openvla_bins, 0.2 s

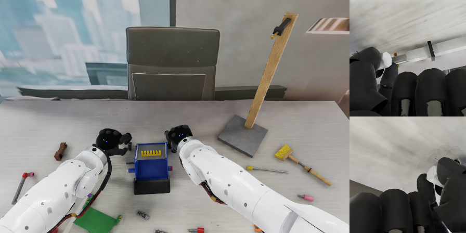R -9 107 828, -35 52 78, 1 84 -55, 12, tips -11 -135 189, -5 -154 187, -19 -117 104, -8 -115 99, 5 -116 88. L -183 114 819, 49 39 78, -11 -86 50, 13, tips -12 145 196, -9 161 188, -13 122 113, 1 121 103, 13 122 90. Camera 695, 0 -69 -73

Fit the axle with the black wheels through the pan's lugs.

128 128 128 128 128 128 0 128 128 128 128 128 128 128 128 128 128 128 128 128 128 128 129 129 128 128 128 128 0 128 128 128 128 128 128 128 128 128 128 128 128 128 128 128
